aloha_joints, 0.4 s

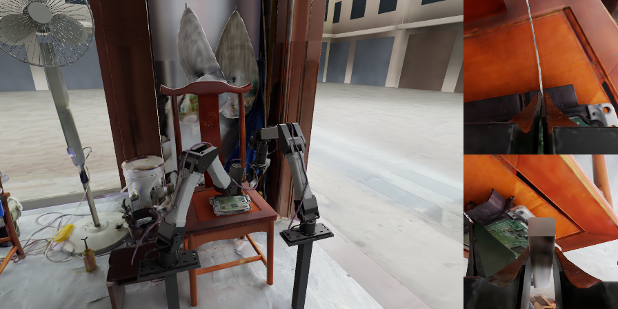R joints 6 118 101 -75 -9 46, 356 -193 524, -6 15 -99, -66 -75 -8, 20. L joints -53 120 61 36 -34 -13, 378 -82 475, 90 -28 -33, -31 -95 -1, 1. Camera -738 280 1094, 90 -28 -34, -30 -95 0
[-0.930, 2.096, 1.058, 0.627, -0.587, -0.222, 0.01, 0.100, 2.068, 1.760, -1.306, -0.154, 0.808, 0.23]

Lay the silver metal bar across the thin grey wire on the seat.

[-0.930, 2.096, 1.058, 0.627, -0.587, -0.222, 0.00, 0.105, 2.084, 1.826, -1.295, -0.154, 1.229, 0.11]
